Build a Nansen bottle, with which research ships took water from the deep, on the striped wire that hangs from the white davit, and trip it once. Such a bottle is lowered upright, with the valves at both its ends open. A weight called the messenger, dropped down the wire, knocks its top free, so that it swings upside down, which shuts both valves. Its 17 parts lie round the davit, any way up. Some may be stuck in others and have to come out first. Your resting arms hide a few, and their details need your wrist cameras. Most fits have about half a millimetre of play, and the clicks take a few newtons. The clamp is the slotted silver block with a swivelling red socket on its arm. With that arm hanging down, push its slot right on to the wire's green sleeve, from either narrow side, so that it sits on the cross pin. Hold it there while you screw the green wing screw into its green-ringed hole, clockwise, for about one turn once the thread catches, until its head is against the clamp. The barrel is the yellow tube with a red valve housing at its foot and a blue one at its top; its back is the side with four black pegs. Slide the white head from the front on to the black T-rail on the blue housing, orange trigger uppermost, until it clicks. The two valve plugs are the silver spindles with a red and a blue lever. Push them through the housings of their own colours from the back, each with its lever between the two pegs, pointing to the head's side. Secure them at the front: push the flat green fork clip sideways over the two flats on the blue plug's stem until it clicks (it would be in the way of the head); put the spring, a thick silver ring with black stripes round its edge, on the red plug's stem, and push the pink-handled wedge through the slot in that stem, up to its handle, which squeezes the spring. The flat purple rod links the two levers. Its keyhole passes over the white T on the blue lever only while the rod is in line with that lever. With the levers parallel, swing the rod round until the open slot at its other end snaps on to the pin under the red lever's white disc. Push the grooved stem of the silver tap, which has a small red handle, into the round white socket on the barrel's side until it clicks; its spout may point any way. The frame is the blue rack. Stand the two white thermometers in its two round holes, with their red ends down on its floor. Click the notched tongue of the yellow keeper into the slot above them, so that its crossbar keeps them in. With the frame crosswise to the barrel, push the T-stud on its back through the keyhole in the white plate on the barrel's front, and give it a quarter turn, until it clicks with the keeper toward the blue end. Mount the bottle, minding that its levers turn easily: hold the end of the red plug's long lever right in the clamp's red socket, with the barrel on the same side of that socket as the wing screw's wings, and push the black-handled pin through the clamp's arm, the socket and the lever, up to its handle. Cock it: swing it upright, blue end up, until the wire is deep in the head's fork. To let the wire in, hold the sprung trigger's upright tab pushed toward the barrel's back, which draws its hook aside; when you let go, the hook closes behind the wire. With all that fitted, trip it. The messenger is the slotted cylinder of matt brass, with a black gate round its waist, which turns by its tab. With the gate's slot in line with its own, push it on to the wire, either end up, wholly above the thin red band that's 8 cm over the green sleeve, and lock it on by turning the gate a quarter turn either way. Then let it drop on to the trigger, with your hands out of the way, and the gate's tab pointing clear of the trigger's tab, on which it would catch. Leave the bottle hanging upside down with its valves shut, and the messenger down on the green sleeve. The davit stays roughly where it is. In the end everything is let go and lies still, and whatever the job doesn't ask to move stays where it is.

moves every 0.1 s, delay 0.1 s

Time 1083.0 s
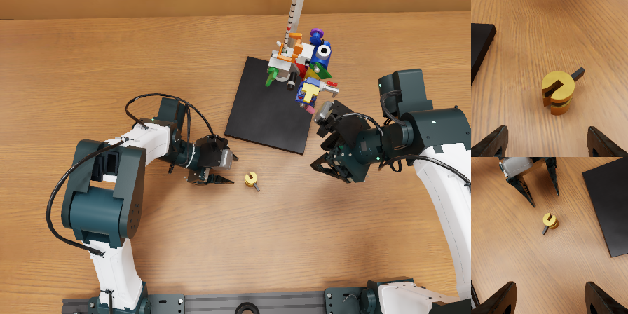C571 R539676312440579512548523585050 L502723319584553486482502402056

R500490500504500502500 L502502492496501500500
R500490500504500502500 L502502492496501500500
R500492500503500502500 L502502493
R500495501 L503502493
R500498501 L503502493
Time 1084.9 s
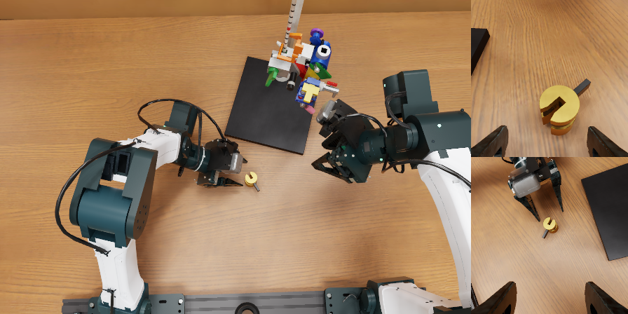C571 R539674312438577515547522585050 L508726318584552485481503402056

L506508491495499501500
L507508491495499501500
L507508492496499501500
L506507491496499501500
L506507491496500501500
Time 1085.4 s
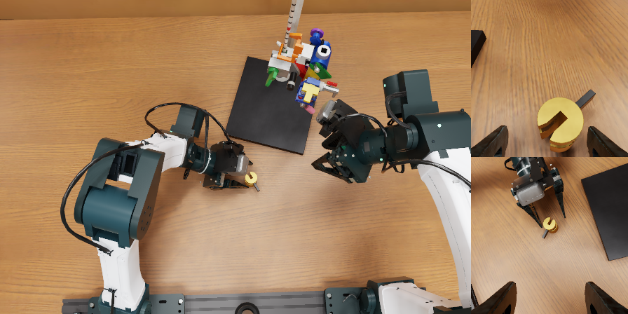C571 R539674312438577515547522585050 L511727317584552486482502402056

L504507492496500501500
L502506493497500501500
L500505494
L500504495
L500504494
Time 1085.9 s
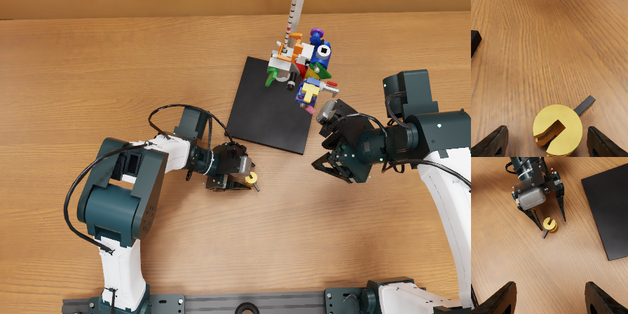C571 R539674312438577515547522585050 L512728316584552485482501402056

L500504494
L500504494
L500504494
L500504495
L500503496
L500502498
L500502498
L500502498
L500502498
L500502498
L499502498
L499502498
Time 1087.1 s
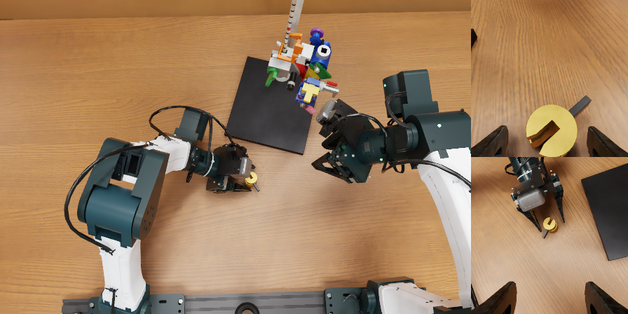C571 R539674312438577515547522585050 L512729315584552484482499402056

hold
hold
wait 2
L500501500500500500460
L500501500500500500460
L500501500500500500466
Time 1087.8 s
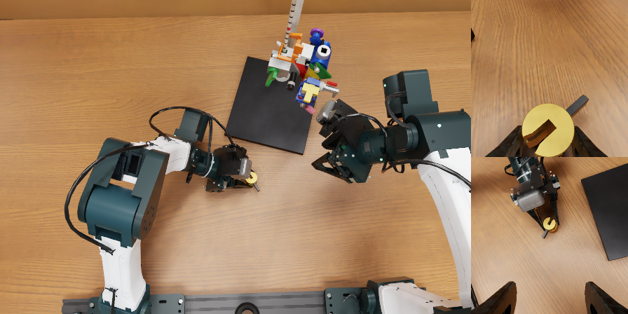C571 R539674312438577515547522585050 L512729315584552484482499402028

L500500500500500500473
L500500500500500500473
L500500500500500500473
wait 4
L501492504501500500490
L502484508503500499490
L503479509504500499490
L503473511505500498490
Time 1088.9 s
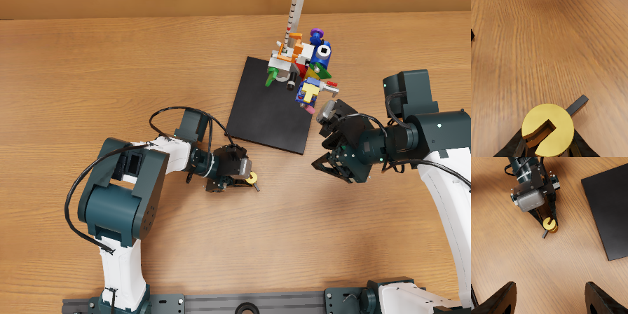C571 R539674312438577515547522585050 L512729315584552484482498402028

L504471508507500497490
L505469505510501495490
L507470506513502493490
L508473507515503492490
R497507497499500501500 L511476509519504491490
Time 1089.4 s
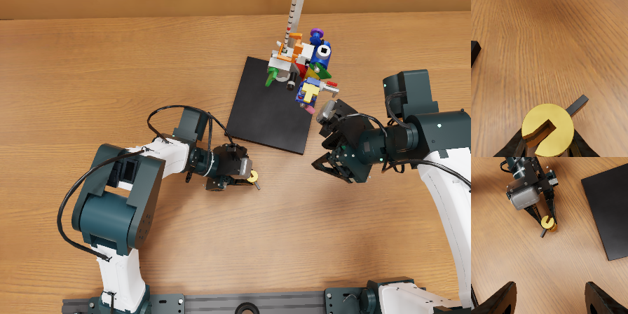C571 R539674312438577515547522585050 L512725316585551487482506402028

R494514494 L513476510523504489490
R492519490498500503500 L513475508524505489490
R491522485497501504500 L512475506523506489490
R487522485498501505500 L512472504524506488490
R484523483498501506500 L512471504525506488490
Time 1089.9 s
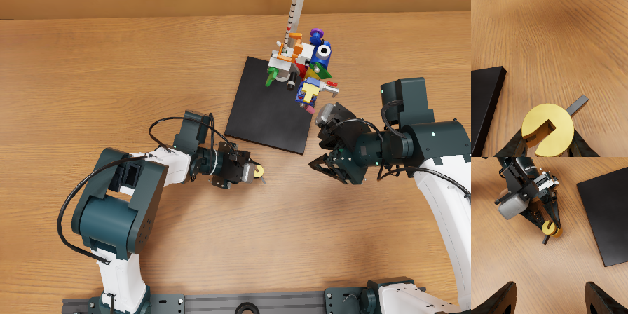C571 R538679313436574520548518586050 L517722320590544499480538409028

R483524483497501506500 L512469500524506488490
R484525482495501506500 L511468499524507489490
R486523485494501503500 L510467497524507489490
R489521488494501501500 L510465496525507489490
R491519491494501500500 L509464494525507489490
